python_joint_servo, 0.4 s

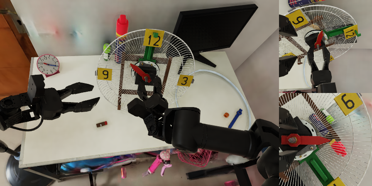R joints -71 -63 89 -130 -62 43 -57, 559 -202 218, 95 0 -31, 23 -65 73, 51. L joints -55 61 -56 -118 67 27 -20, 476 16 280, 35 -86 -36, -93 -37 0, 45. Camera 158 -11 893, 44 -20 -87, -15 -98 14
right.servo_j([-1.242, -1.099, 1.559, -2.267, -1.080, 0.745, -0.990])
right.gripper.move(0.051)
left.servo_j([-0.965, 1.071, -0.974, -2.054, 1.163, 0.465, -0.350])
left.gripper.move(0.045)

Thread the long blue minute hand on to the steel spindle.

right.servo_j([-1.155, -1.153, 1.561, -2.379, -1.141, 0.663, -1.224])
right.gripper.move(0.044)
